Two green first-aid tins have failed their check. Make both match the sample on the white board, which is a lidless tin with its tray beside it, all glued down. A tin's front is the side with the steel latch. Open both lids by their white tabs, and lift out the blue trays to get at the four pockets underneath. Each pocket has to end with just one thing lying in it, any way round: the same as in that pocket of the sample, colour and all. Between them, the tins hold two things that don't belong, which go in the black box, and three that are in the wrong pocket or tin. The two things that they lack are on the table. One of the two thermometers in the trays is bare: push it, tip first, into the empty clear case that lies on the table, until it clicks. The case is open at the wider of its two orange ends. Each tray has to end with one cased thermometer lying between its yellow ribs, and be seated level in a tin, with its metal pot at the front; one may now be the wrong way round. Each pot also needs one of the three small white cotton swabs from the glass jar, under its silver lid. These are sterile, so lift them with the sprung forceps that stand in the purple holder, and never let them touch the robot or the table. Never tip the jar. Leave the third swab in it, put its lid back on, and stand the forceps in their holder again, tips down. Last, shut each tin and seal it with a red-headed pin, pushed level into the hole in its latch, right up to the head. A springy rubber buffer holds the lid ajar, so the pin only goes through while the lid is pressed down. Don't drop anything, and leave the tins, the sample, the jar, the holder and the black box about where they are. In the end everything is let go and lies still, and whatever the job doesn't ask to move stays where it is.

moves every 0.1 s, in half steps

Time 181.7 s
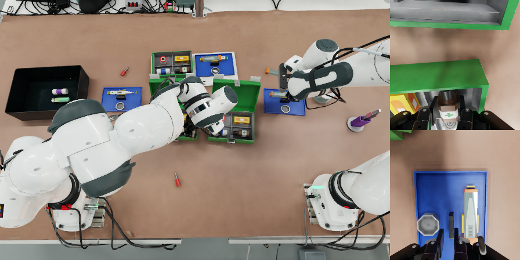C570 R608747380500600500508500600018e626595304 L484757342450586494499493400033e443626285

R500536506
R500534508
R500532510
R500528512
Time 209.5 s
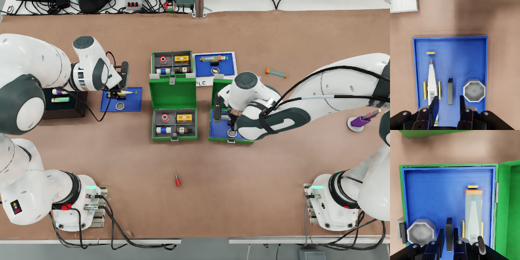C570 R541747346502600499508501600017e608599298 L406747385500600500500500400033e399597303

R498492502 L500506500500500500486
R498492502 L502512500500498500486
R498492502 L502518500500498500486
R498492502 L502522500
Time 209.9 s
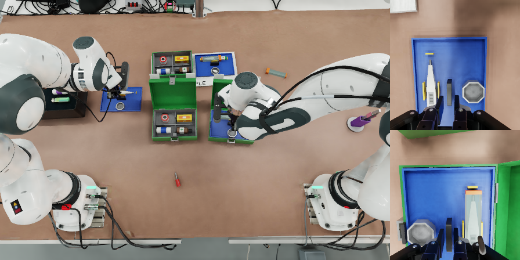C570 R541747346502600499508501600017e608599298 L407748385501600500500500400019e399597304

R498492502 L500522502
R500494502 L498524504
R500494500 L496528506
R502496500 L496532508
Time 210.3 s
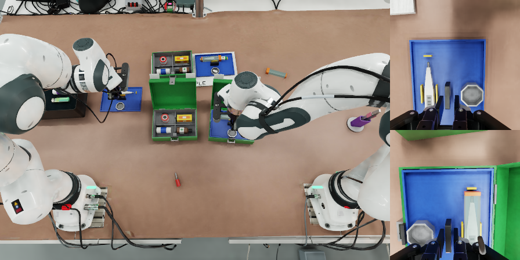C570 R540747347501600499508501600017e608599298 L407749384503600500501500400019e399598304

R502496498 L494538508
R502496498 L494534508500500506500
R502496498 L492534508500500506500
R502496498 L494534510500500506500
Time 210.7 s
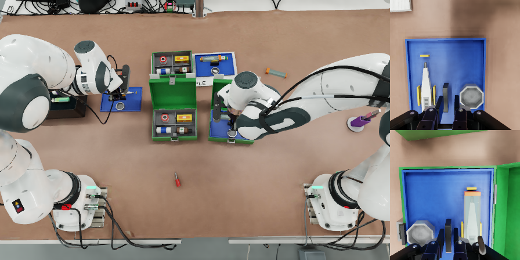C570 R540747347501600499508501600017e608599298 L407752383502600500500500400019e400599305

R502496498 L496534512
R502496498 L496536512
R502496498 L496532514
R502496498 L496528514
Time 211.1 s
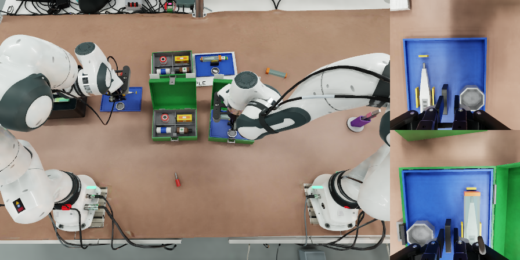C570 R540747347501600499509500600017e608599298 L407753384503600500500500400019e401599306

R504498498 L500500500500500500500
R504498498
R504500498
R504500496
R504500496
R504500496 L500500500
R504500496 L500500502
R504500496 L500500502
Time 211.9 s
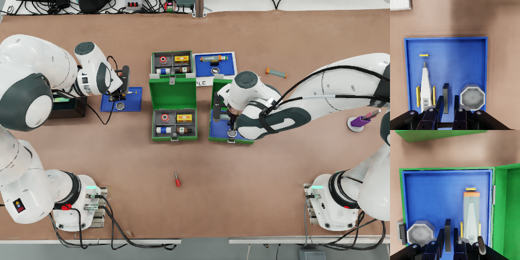C570 R540746347501600500509500600017e608599298 L407753384503600500500500400019e401599306

R504500496 L500500504500500502500
R504500496 L500500504
R504500496 L500500506500500504500
R504500498 L500500506
L500502506
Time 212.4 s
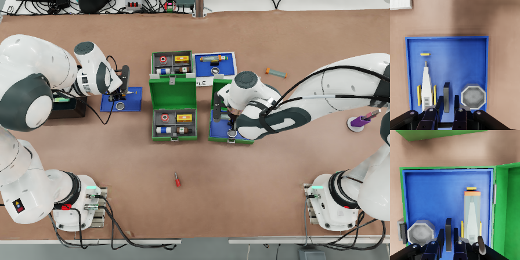C570 R540747347501600499509501600017e608599298 L407753384502600500500500400019e401599306

L500504508500500506500
L500506508500500506500
L500512508500500506500
L498518508500500506500
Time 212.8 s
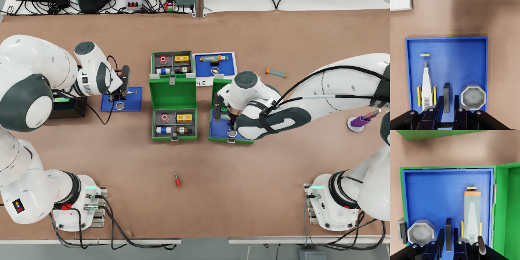C570 R540746347501600499509501600017e608599298 L407752384502600501500501400019e401599306

L498524508500500506500
L498530508500500506500
L498532510500498506500
L496530510
L500500500500500500500
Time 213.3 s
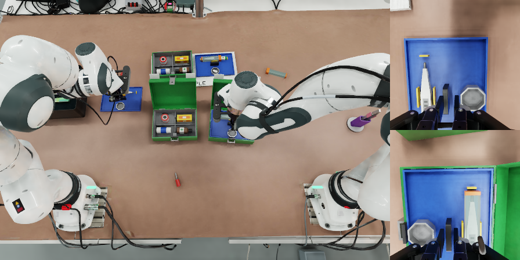C570 R540746347502600499509501600017e608598298 L407753384502600501500501400019e402600306

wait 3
L500500502
L498500502
L498500504500500502500
L498500504
L496498506
L496498508498500504500
L496500508
L498502508
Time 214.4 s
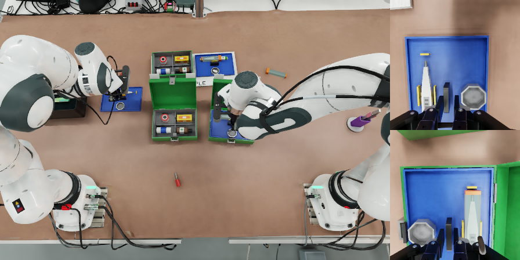C570 R541746347502600499509501600017e608598298 L407753384502600501501501400019e402600306

L500508508
L500514508
L500520508
L500526508
L500528508
L498528510
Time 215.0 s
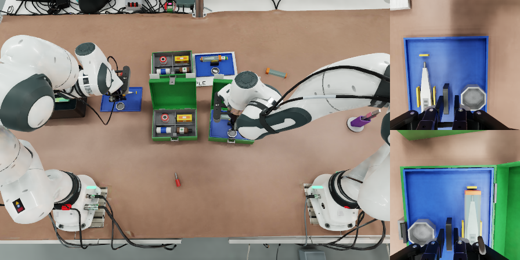C570 R541746347502600499509501600017e608598298 L407753384502600501500501400019e402600307

L496526510
L498522512
L498520514
L498518514
L498518514
L498518514
L498518514
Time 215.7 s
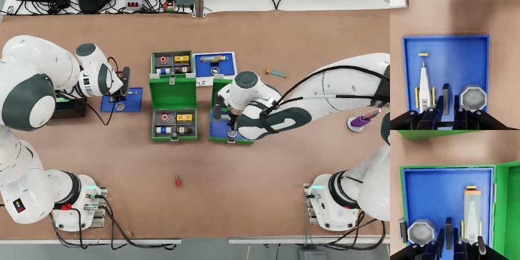C570 R541746347502600499509501600017e608598298 L407754383502600500500500400019e402600307

L498518514
L500516514
L500514512
L500508510
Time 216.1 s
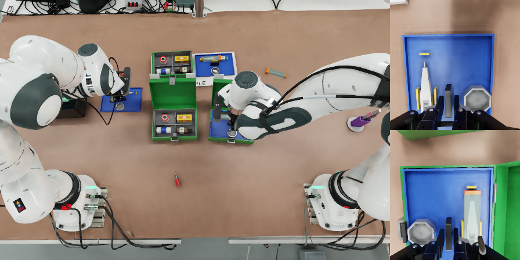C570 R541746347502600499509501600017e608598298 L406756385501600500500500400019e404602309

L500502506
hold
hold
hold
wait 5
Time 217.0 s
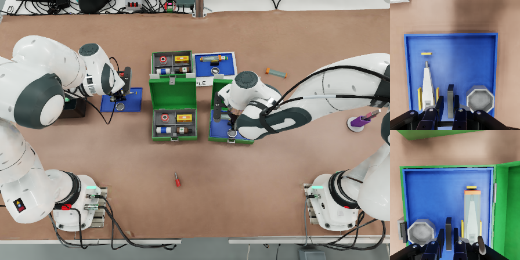C570 R541746347502600499509501600017e608598298 L406757385500600500500500400019e405602309

L502498498500500500480
L502498498500500500480
L502498498500500500481
L502498498500500500491
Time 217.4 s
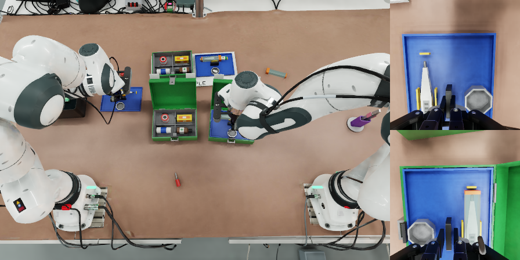C570 R541746347502600499509501600017e608598298 L406757385500600500500500400009e405602309

L502498498500500500491
L502498498500500500491
hold
hold
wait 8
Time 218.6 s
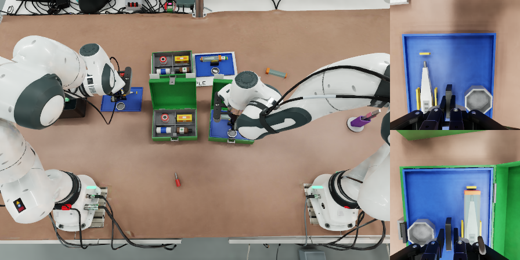C570 R541746347501600499509501600017e608598298 L407757385500600500500500400009e405602309

hold
hold
R500482500500500500524 L498474500
R500466500500500500524 L498448498
R500440500500500500523 L500418490
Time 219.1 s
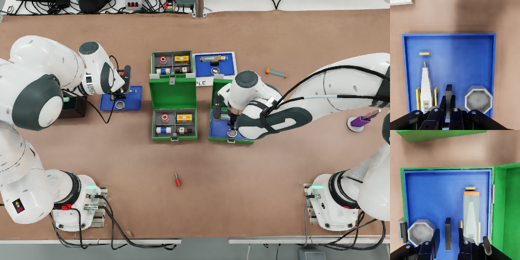C570 R540745347501600500509500600036e609598297 L406754386499600501500501400009e403601307

R502422498500500498511 L506398478
R544412508498502504500 L516410450
R582410520500506510500 L524428426
R632424534500508518500 L530448408498500494491
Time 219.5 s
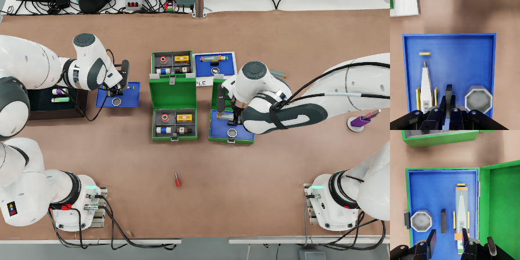C570 R544734351498600502509498600041e617594292 L407741382497600501500501400009e392594298

R666438536498512524500 L534458402498500494491
R674452544500514530500 L546448382498500492491
R670462550502514532500 L558434364500500492491
R654486562502514534500 L584424358500500490491
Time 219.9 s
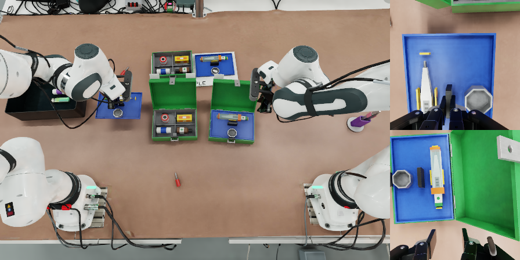C570 R571728360486599503514499599041e633589285 L414736364496600499500499400009e372590291

R638508574502514536500 L602420360502500488491
R622526596504514534500 L622446390504500490491
R612538614506516532500 L634480416504498496491
R598546632506516530500 L648510448
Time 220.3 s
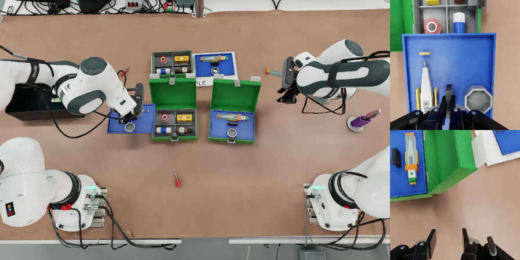C570 R592729373467594507521500598041e639590287 L433728345503600498500498400009e361590284

R588552648506514526500 L666530468
R572556668506512524500 L676540504504500506491
R560558684506512522500 L682544536506500508491
R554560696506510522500 L658552556508500510491
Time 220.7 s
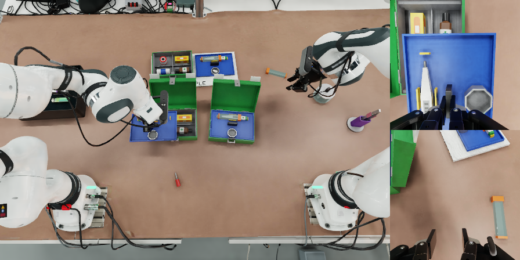C570 R605734392454588514528499596041e631594301 L457731339505600496502496400009e379590287

R550562700506510524500 L632562564508502510491
R534570668506508520500 L584558558508504508491
R518578636504504514500 L546550548506504506491
R496570590504502508500 L522534534
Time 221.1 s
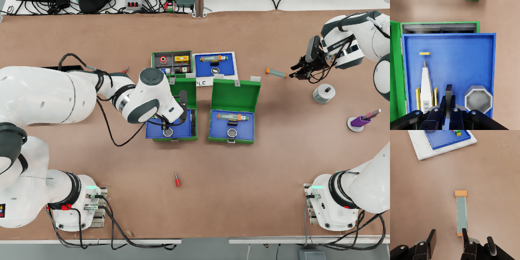C570 R614743412448584518533501594041e623604319 L469738345501600500502500400009e400593288

R478556560502500506500 L514522524
R472536542504500506500 L512512518
R474518534504500506500 L512508516
R482506532506500506500 L512508516
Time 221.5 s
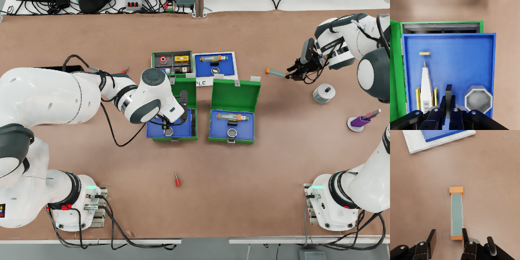C570 R612750414448584516532502595041e620609325 L469739346501600500502500400009e403594288

R486500532506500506500 L510510516
R488500530506500506500 L510510516
R486500530506500506500 L508510516
R486502528506500506500 L508510512
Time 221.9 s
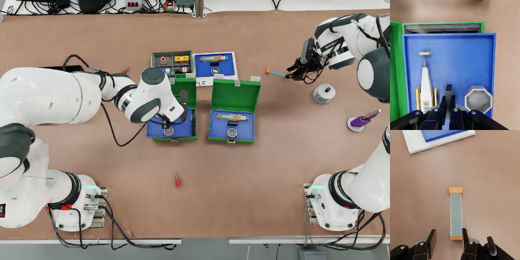C570 R613750415448584517532501595041e620609326 L469739346501600500501500400009e403594288

R486502528504500506500 L508510510
R486502528504500506500 L508510510
R486502528504502506500 L508508510
R486502528504502506500 L508508510
R486502528504502506500 L508508510
R486502528504500506500 L508510510
R486502528504500506500 L508510510
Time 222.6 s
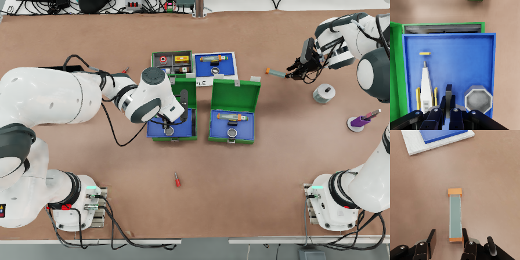C570 R612749416448583517533501595041e620609326 L469739347502600500501500400009e403594288

R490504524504500506500 L506508510
R492504520 L506508510
R492504518 L504506508
R492502518 L504506508
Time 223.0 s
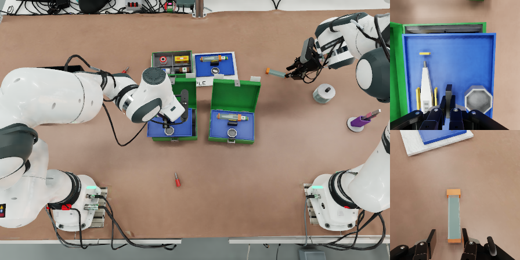C570 R612750416447583518533501594041e620610326 L470740347501600500501500400009e404595288

R490502518 L504506506
R490502518 L504506506
R490502518 L504506506
R490502518 L504506506
R492502518 L504506506
R494502516 L504506506
R498504512 L504504504
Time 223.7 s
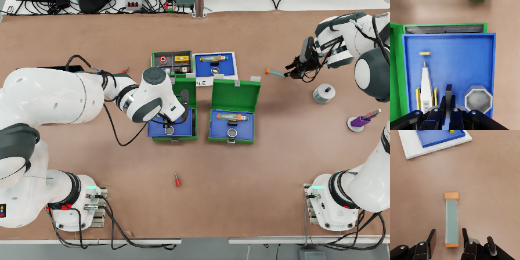C570 R611750418446582519533500595041e620611327 L470740348501600500501500400009e405595288

R500504506 L502502502
hold
hold
hold
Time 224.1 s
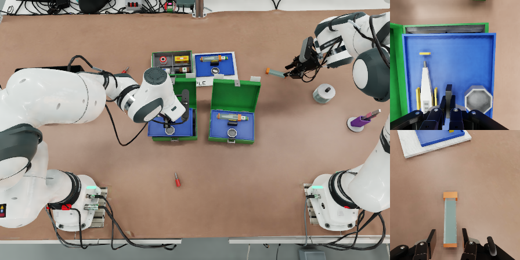C570 R611750418446582519533500595041e620611328 L470741348501600500501500400009e406595288

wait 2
L504500502
L510502504
L514504506500498500491
L514506506
L514508506
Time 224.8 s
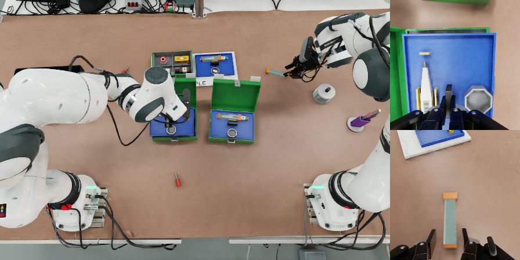C570 R611750418446582519533500595041e620611328 L472741348502600500501500400009e407596288

L516510506
L516510508500498502491
L514508508
L508506506
